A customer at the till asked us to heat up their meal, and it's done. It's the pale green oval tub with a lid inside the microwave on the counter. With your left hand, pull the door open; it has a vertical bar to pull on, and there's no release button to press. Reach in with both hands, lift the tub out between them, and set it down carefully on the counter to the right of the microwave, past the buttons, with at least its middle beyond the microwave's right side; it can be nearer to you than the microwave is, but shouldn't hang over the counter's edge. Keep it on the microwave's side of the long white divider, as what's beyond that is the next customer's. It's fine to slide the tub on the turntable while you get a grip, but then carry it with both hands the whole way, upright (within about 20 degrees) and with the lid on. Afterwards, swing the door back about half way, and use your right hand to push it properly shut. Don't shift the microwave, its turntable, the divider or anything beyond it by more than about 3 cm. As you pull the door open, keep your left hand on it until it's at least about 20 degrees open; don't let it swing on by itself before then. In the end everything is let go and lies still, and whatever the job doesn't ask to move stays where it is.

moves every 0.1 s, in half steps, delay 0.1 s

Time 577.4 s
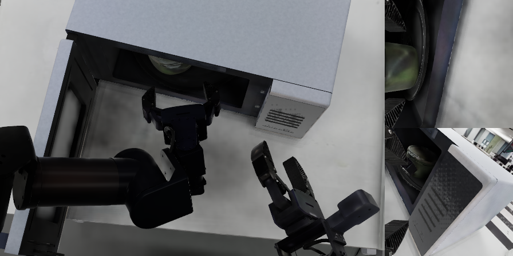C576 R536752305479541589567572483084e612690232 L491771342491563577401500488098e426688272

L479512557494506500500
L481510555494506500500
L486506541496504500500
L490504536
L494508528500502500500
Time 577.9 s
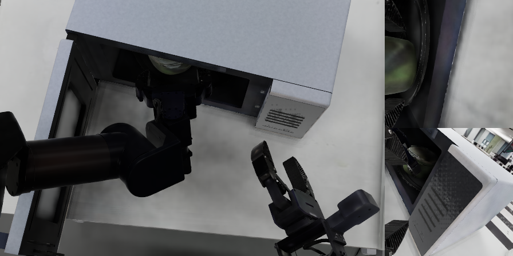C576 R536752305479541589567572483084e612690232 L487774353494567574400500492098e425685274

L499508524
L499504518
L501502514
L501504512
L501504514
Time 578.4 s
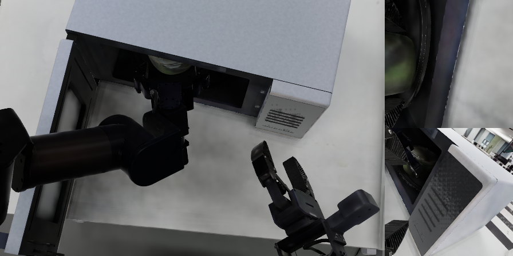C576 R536752305479541589567572483084e612690232 L486776357495567574400500493098e427685274

L501506514
L501504512
L500502508498500502471
L500500506498500502471
L500496506500500500476
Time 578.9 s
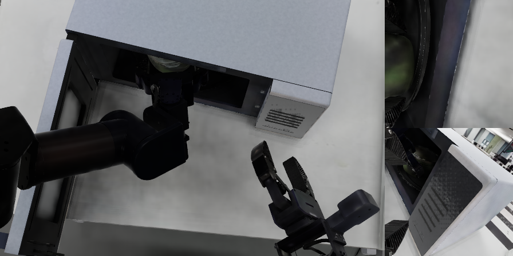C576 R536752305479541589567572483084e612690232 L486778359495567574400500493094e429685275

L500498504502500500477
L502498502502500500477
hold
hold
hold
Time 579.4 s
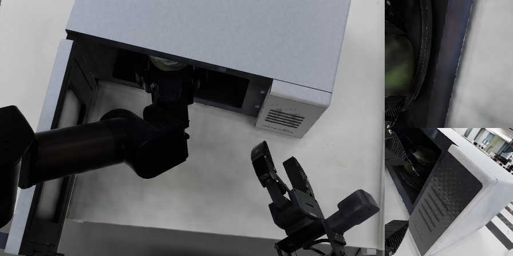C576 R536752305479541589567572483084e611690233 L486777359495567574400500493091e429685275

hold
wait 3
R477498513502494494500 L500490494500504500490
R454496528505486488500 L499482488500508500490
R442492539509484484491 L499482484500512500490
R444492541509486484491 L499486482500514500490
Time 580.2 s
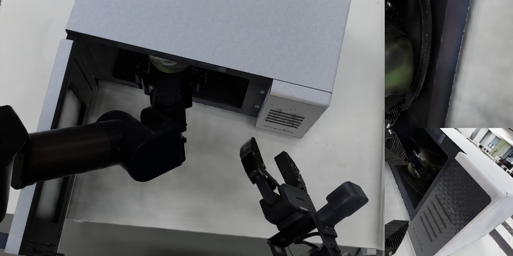C576 R530752308475540588572569489084e609690236 L486776357497567574400500497090e426684275

R442494543507486486490 L501490478500514500490
R443492547507486486494 L501494476500514500490
R447492551507488488500e472504529 L501496476500516498490
R451494553507490490500e473504525 L499496476500516500483
R455496556504494494500 L495498474500516502493
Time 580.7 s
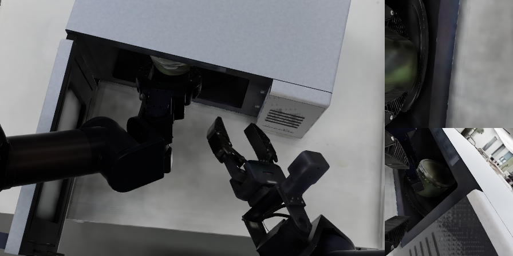C576 R514751320469539587581559503073e602691245 L486774351508566574401500511071e419681274

R455496558502496494500 L498502470498516500500
R500500500500500500500 L500500500500500500500
R500500500500500500500 L500500500500500500500
R494512502 L504500496
R487494511 L492504494
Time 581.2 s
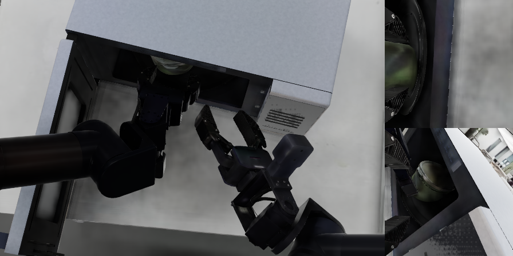C576 R509751325468539586582557504073e598691248 L487774349513566574401500517070e416680273

R502498504 L496502498
L498502498
hold
L498502500496494502529
L498502502494488502529
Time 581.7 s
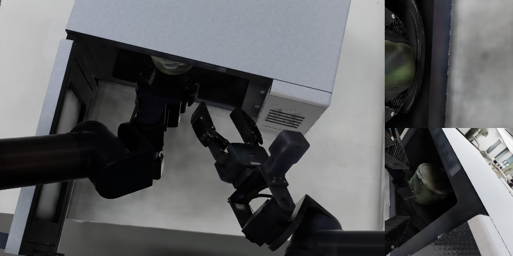C576 R509751325468539586582557504073e598691249 L486774348511567573401500515075e417680274

L505500518496486500522
L504504530496486500509
L502508532498490502500
L500510528
L499510522498496500500
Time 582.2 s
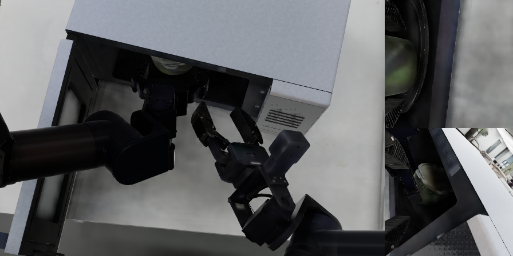C576 R509751325468539586582557504073e598691249 L487775354505569572400499507098e422681275

L497508512
L499506510
L499510510
L501510512
L501510510
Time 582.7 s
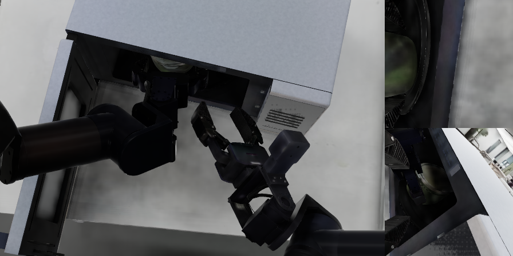C576 R509751325468539586582557504073e598691249 L487777358504569572400500506098e424682276

L500508506
L498504502498500500470
L500502502498500500470
L500502502500500500474
L500502502500500500475
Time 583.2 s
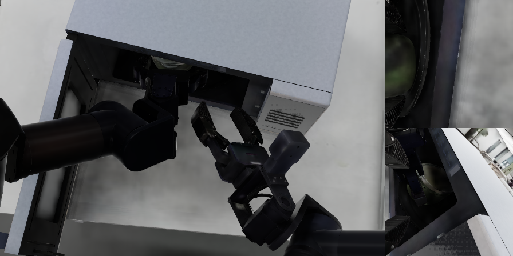C576 R509751325468539586582557504073e598691249 L487777359504570572400500506095e425682276

L498502500500500500475
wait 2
L498494496
R498500502 L498484492
R498500504 L497482486500504500490
R496498506 L499480486500506500490
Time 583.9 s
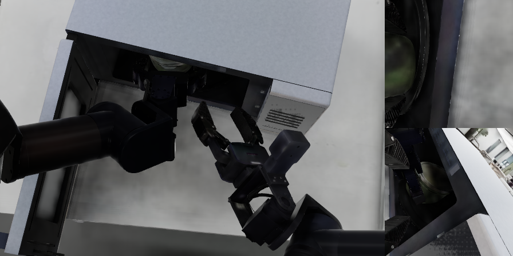C576 R509751325468539586582557504073e597691249 L487777357504570571400499506094e424681276

R491498510 L495486478500508500490
R489500511498498500500 L497488474502508498490
R487500517 L494494470502508498490
R487498523498498498500 L496496468500508500490
R480500529496496498500 L494498464500510500490
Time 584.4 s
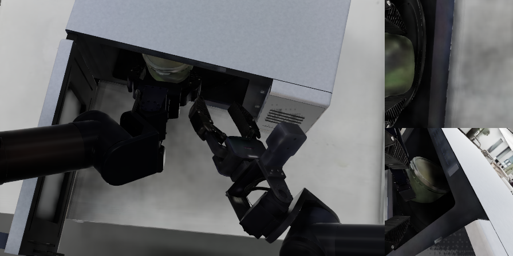C576 R507752329468541585582556504073e596691251 L484775350509570571401499514091e416679274

R476502535 L496496466500510498490
R470504542498496498500 L494496468500508498490
R466510544494496498500 L494494468500508500490
R463510552494496498500 L496496472500508500490
R457512556496496498500 L497496478500506498490
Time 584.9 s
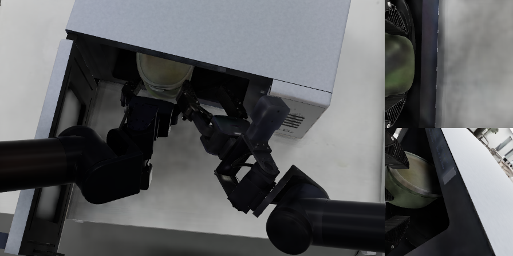C576 R501755338466545582583555504073e590690256 L482775342514570570402499521090e410677272

R457514556496496498508 L500494492
R457516552496498498508 L502496500
R476508535500500498507e468510502 L504496502
R479508527500500500514e470514496 L504496502
R479516527498500500512 L502496502
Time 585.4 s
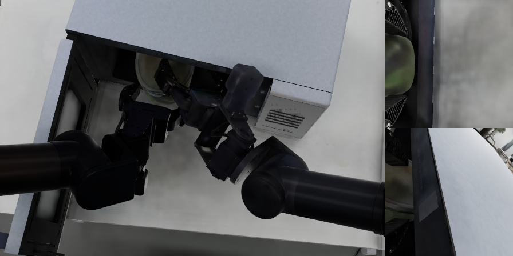C576 R492758350465548580584554505083e579691261 L482775340516571569403500523089e408677271

R481510519500500500509 L502496502
R486504507 L504496502
R484504501 L502496502
R480502497 L506496502
R482502497 L512498503
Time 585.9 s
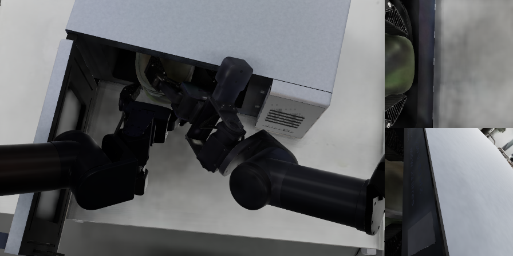C576 R488759353465548581584554505093e574692261 L482775340516570569403500522089e408677271

R482494493 L512494501
R483488489 L512490497
R483486489 L512490497
R481478487 L508486494
R477470481 L507482490
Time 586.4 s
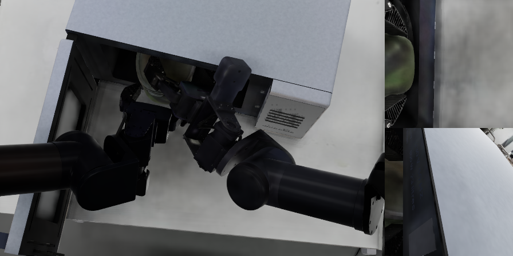C576 R488758352467549581585553503093e574692261 L482774339515570569402499522089e408677271

R479476485e506504494 L506486492e498488506
R480486491e502506492 L510492497e502492508
R482492493 L510496499
R484494493 L512496497
R484494495 L512496499
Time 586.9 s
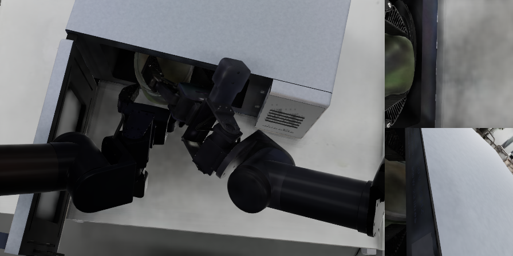C576 R487756351466548581585553503094e575692260 L482772338515570570402499522089e407675271

R484494493 L512496499
R484494493 L510498499
R486494495 L510498499
R486494495 L510498499
R486496493 L510498499
R486496493 L510498499
R486494495 L510498499
R486494495 L510498499
R486494495 L510498499
R486496493 L510498499
R486496493 L510498499
R485490475 L507492478
R482486457 L506488460
R479484437 L505486440
R480482425 L506484430
R486484421 L510488424500504498490
R492486421500498504500e526520467 L516490425
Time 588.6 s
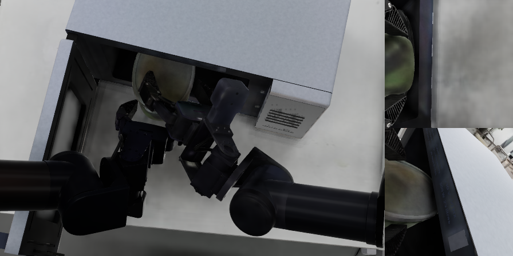C576 R487753340467548581585553503094e580693258 L481769327515570570402499522089e404675268

R504494422500500504500e528522461 L528496425498506498490
R514498425498502504500 L536500428498508498490
R524500431498504502500 L546502434500510498490
R530504435500504502500 L551506439498510498490e526518507
R531508438500504502500 L553510441498510498490e530520510
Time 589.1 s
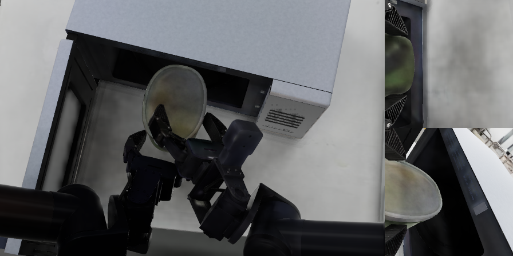C576 R494753322471548583585553499094e588697249 L488769309518570569404499526089e404679266

R533508440500504502500 L553508443500512498490
R535508442500506504500e529514453 L555508445500512498490
R539508442500506502500e529514449 L559510445498512498490
R543510446498508502500 L563510449500514498490
R543508452498508504500 L563510455500514498490
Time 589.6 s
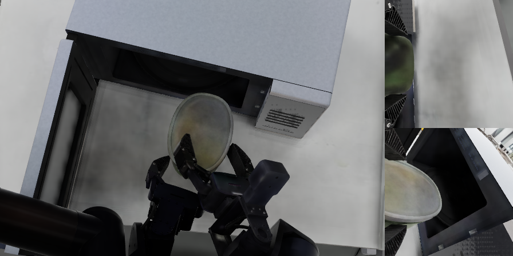C576 R507756309477548585584553492095e595699239 L500772297524570567406498535088e412684267

R544508456500508504500 L564510459500514498490
R548508459502510502500 L568510464500514498490
R550510463500510502500 L570512468500516498490
R550510467500510502500 L570512472500516498490
R552508473500510502500e520500457 L571510476500516498490
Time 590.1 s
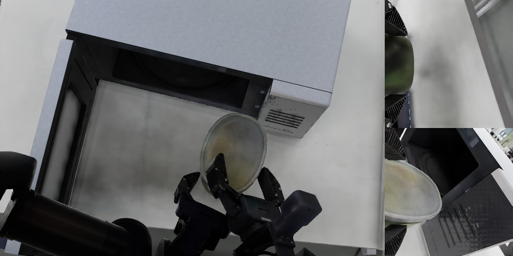C576 R522759301486548586583553483095e601699230 L514775290530570565410498544088e421689268

R553510475500512502500e518500455 L571512478500516498490
R555508477502512502500 L573510482500518498490
R555508481502512502500 L575510482498518498490e553506511
R557508485502512502500 L575510484498516496490
R557508487502512502500 L575508486500516496490
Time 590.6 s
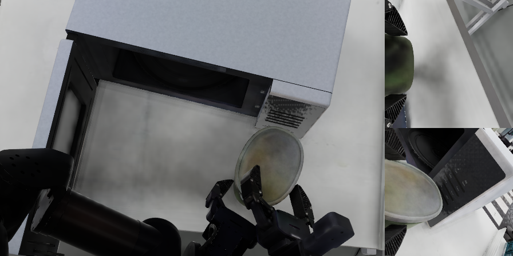C576 R539762296497549587580553472095e606698221 L530779286538571560417499555088e433692270

R557510487502512500500 L575510486500518498490
R559510487502512500500 L575510486500518498490
R560508493502512502500 L575508490500516498490
R560510497502512502500 L577508492500516498490
R562508499502512500500e511494473 L578508496500516498490e547514487
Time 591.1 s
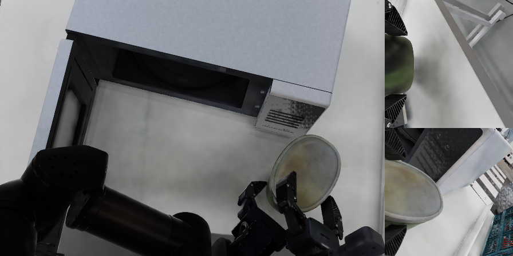C576 R558766292510549586575554461095e610696216 L548783284547570553426498567088e446693271

R560508501502510500500e512494471 L576510496498514498490e543516482
R532502502504506500500 L548504495498508496490
R524508501502504500500 L536508494498506498485
R528518502502506500500 L536520494498506500491
R524512503 L528514494e515516479
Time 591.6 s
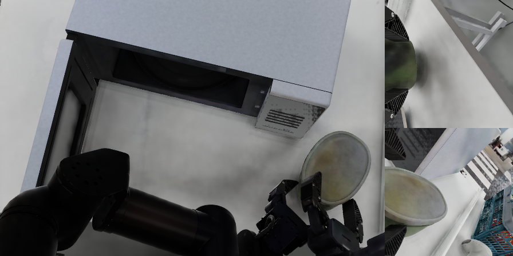C576 R568769292515548586572554457095e611695212 L561785284553570549432500574071e454695268

R514518501 L506522500e501522474
R500500500 L500500500500500500500
R500500500500500500500 L500500500
hold
R506508498 L498506504
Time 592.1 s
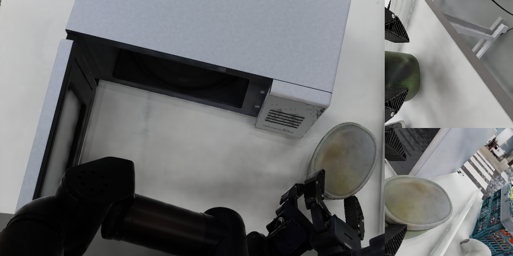C576 R568769294515546587571556458093e611696212 L564785283554569548434500575070e456697266

R506508496 L496504504
R504506496 L496504504
R504506496 L496504502
R502504496 L496504502
L496502504
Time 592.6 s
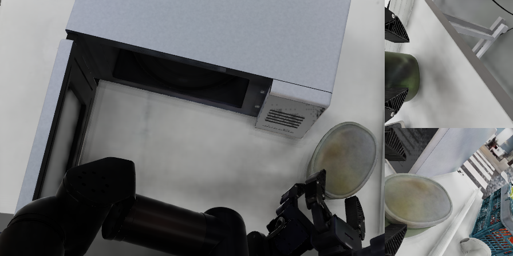C576 R569769294515546587572556458093e611696212 L564786283554569548434500575070e456697266

L498502504
hold
hold
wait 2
R507498490 L483488485
R511496481 L467476472
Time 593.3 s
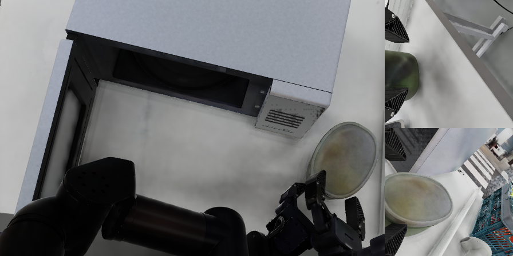C576 R569770293515547587572555457093e611695212 L563785283553569548433500574070e454697266

R509488472502498500500 L462464464
R504482470502496500500 L460458464
R502480466502496498500 L451456477496498500500e440492507
R500478464502494498500e514486465 L442458493494496502500e436490507
R500482466e514484463 L444458503496494504500
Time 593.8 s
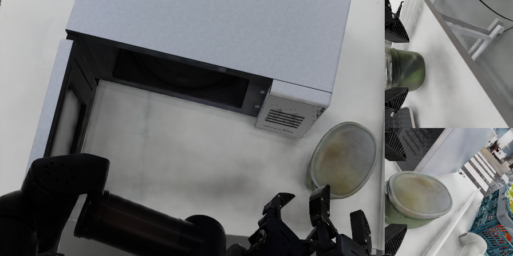C576 R570766285513546588574555461093e614693208 L552776277553570548432501573070e444695268

R502482466502496500500 L445460509496494504500
R496478468502494500500 L441464517494492504500
R496478468502494498500 L439468523494490504500
R486480471504492498493 L441466521494492504500
R479482473504490498493 L439468521494492504500
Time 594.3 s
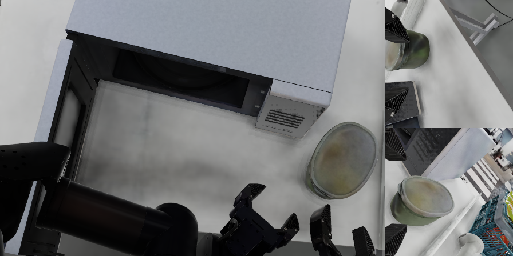C576 R568762276508544589576555466092e617690202 L537766281546574548426502567070e430690271

R481482475502490498494e505490474 L441466523494492504500
R475484479502490498489e503492476 L441468521494492504500
R471484484504490498491 L441466523496490504500
R469486488504490498493 L441468521496490504500
R466488492504488498487 L441466521494492504500e454454508
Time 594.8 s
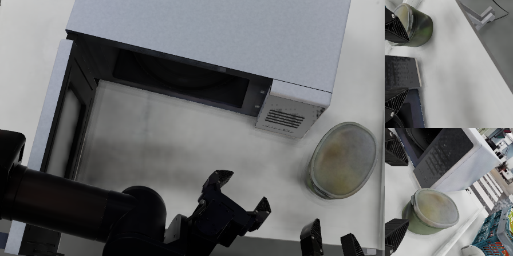C576 R560758270499542591581554476078e617688198 L521758287539579548420503560070e415681272

R462490494504488498490 L439466523494492504500e454450506
R460490496504488498492 L441466523496492504500
R460490496504488498487 L439468519494492504504
R460490496506488498489 L439466521494492504500
R462490498506490498492 L441466525496490504500
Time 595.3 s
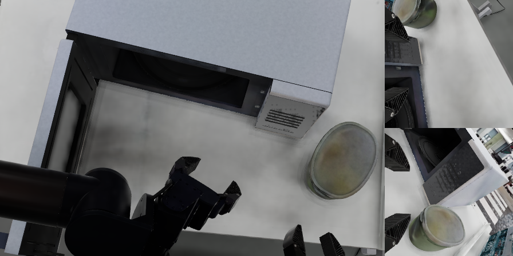C576 R551756268490539592584553486064e616689197 L507750292533582546416504553071e405671271

R462492498504490498487 L441466523496490504500
R460492498504488498490 L439466523494492506500
R460490500504488498492 L441466523494492504500
R460488500504488498487 L443464525496490504500
R460486500506488498489e496504494 L439466523496490504500
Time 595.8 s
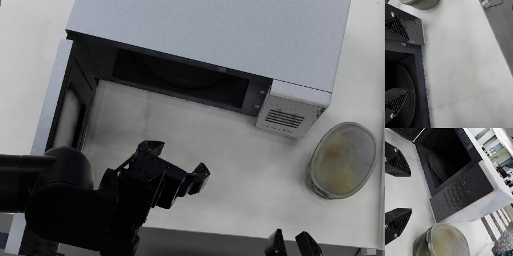C576 R540754266481537591586551498047e615691197 L490741298525586544410504544073e393660266

R462488500506488498492e494504494 L441466523496492504500
R464490500504490498488 L439466523496492504500e469454476
R460490500504488498490 L441464525496490504500e471454474
R460488500504488498493 L439468523494490506500
R460488500506488498489 L439468523494490506500
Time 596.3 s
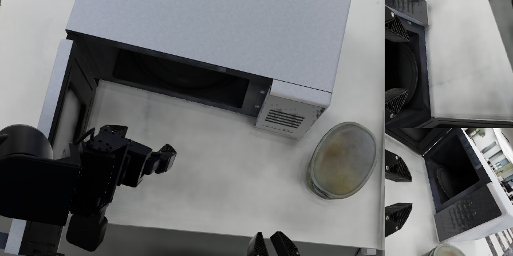C576 R529753264471535589587548509031e614692197 L475733303519590540407503537073e385650259

R458488500506488500490 L436466529496490504500
R460490500504488498493 L438466527496490504500
R460490500504488498490 L436468527496490504505
R460488500506488498492 L434470529496492504505
R460490500506488498494 L434474527496492504500
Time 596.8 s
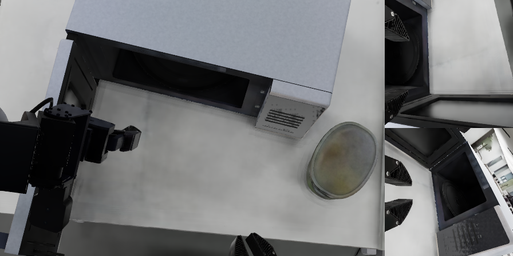C576 R519751263462532587586546520017e612694199 L459725309512592537404501529076e380644252

R460490500504488498492 L434480527496492504500
R458490498506488498494 L432486526496494502500
R460490498506488500500e492508500 L432488526496496502500
R460494498504488498500 L432500526
R464494500504488498500 L434510527496498500500
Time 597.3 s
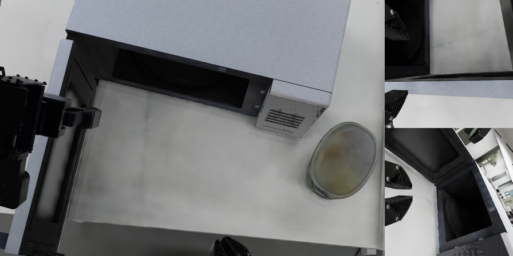C576 R509750261454530583584544530010e610696200 L445722315509593535403500526077e378642247

R460490500506488498500 L451538515
R460492500506488498500 L473558509
R458492500504488498500 L494576492
R460492500504488498500 L505578490
R458490498506486498491 L533554488496492502500
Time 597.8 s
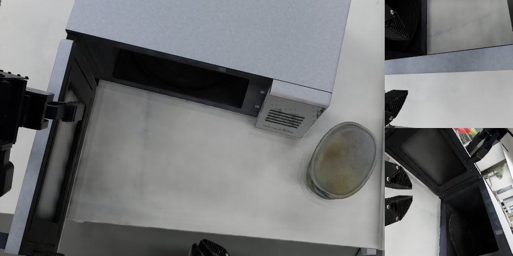C576 R498749259445529578581541542010e608698202 L438735320509593535403500525077e379644248

R456492498506486498491 L559530489496486502500
R460494500506488498500 L569516490496488500500e524502545
R456494498506486498500 L562512499496482500500e527502550
R450496495506484498500e484512505 L576504508498476498500
R464496500504490498500e488508501 L556502507498484498500
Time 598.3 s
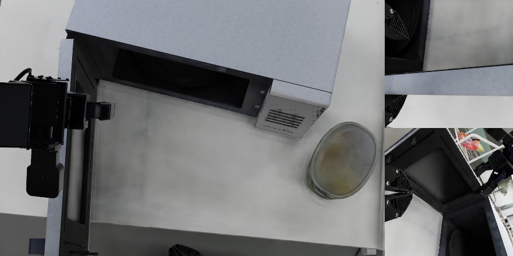C576 R486749257435527571575537554000e605700205 L452738321501594534400499506079e384646259

R464496502504490498500 L549502517498484498500
R452496497506484498500 L548504533500472500500
R466494500506490498500 L535504522500482500500
R474498501504492498500 L516504505
R468498498504488498500 L506502504498496500500
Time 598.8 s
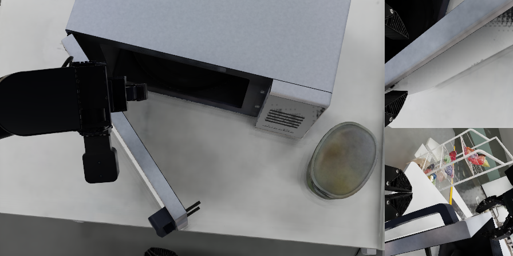C576 R477749255429527566571534562000e600703208 L462738326497594534400500492079e391649267

R462504528504494498500 L498488498
R465514556 L487470489
R469514562502504500500 L485464487
R511508559504508498500e490506503 L492460492
R545504553504512498500 L496456492
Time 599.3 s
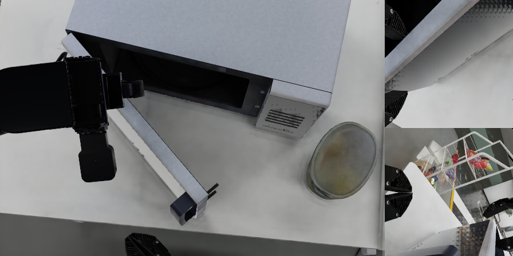C576 R471751265429526565570532564000e596706212 L460732325496594533401500490079e390647266

R558504547504512498500 L498456494
R558500543504514498500 L500458494
R564500545502514496500 L502458494
R562498543502514496500 L504458496
R561494549504516498500 L502470496
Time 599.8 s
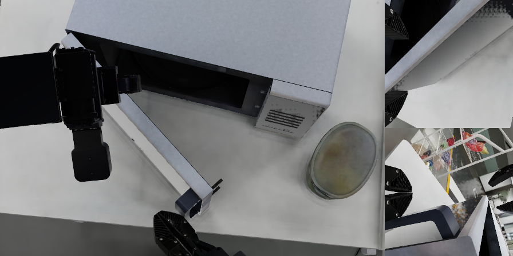C576 R486753275438527574578528556000e601703211 L460721324496594533401500490079e388643265

R559494551504516498500 L500482496e498482498
R559496549504514496500 L500488496e498484498
R557496553504514496500 L498494498
R557494559504516496500
R555494561504516496500e506496496 L500502496
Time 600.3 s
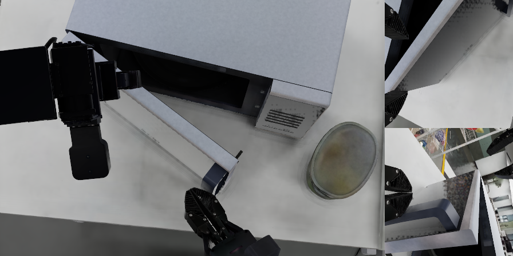C576 R500752286449527581585525546000e605701211 L460718324497594534400500490079e388641264

R553494561504516496500e504498498 L500502496
R551498563504516496500 L500502496
R549498563504516496500 L500502496
R546494567504518496500
R539492564502516496500
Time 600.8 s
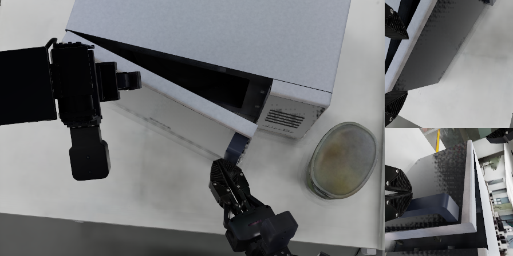C576 R510753299460527588591521535000e605700212 L460718323497594534400500490079e388641264

R533492558502514496500
R525492547504510498500
R520494539504508498500
R518496533502508498500
R516494529502506498500
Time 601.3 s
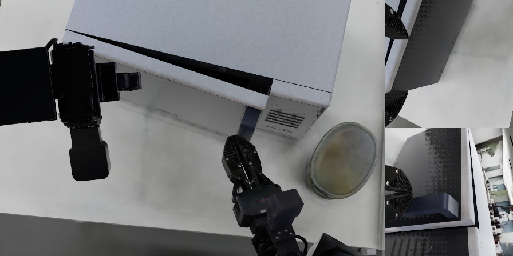C576 R517752310470527592595518526000e604701214 L460718323497594534400500490079e388641264

R513494525502506498500
R513494523e494504498
R509494521
R511496517502504500500
R507496516
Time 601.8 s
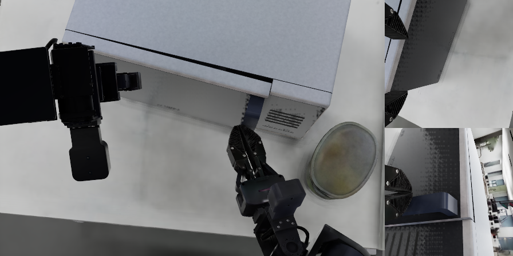C576 R519752314473526593596517523000e603702215 L460718323497594534400500490079e388641264

R505496518
R505496514
R503494510
R504494506
R504494506
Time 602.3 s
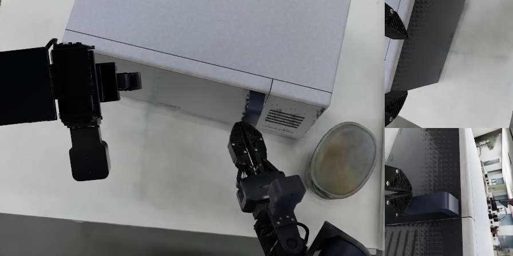C576 R520752316474526593596516523000e603701215 L460718323497594534400500490079e388641264

R504494506
R504494506
R504496506
R502496506
R502496506
R502496506
R502496504
R502496504
R502496506
R502496506
R502496504
R502496504
R501478480
R498460456
R490448427498498500535
R485444411496498502535
R484444423498498502540
R487454437498498502536
